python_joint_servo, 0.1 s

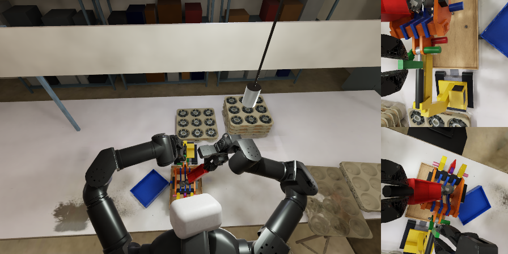R joints -97 -48 64 -127 -19 66 89, 395 -88 394, 7 35 -94, 95 26 17, 18. L joints -126 28 -110 -101 -114 -53 36, 509 25 313, 23 -27 -94, 97 -3 25, 16. Camera -57 16 1258, 64 -3 -77, -5 -100 0
right.servo_j([-1.701, -0.845, 1.124, -2.225, -0.338, 1.151, 1.546])
right.gripper.move(0.018)
left.servo_j([-2.192, 0.486, -1.929, -1.755, -1.985, -0.920, 0.636])
left.gripper.move(0.016)

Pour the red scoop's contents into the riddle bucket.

right.servo_j([-1.771, -0.812, 1.193, -2.205, -0.337, 1.135, 1.551])
right.gripper.move(0.000)
left.servo_j([-2.189, 0.484, -1.931, -1.751, -1.995, -0.912, 0.629])
left.gripper.move(0.000)
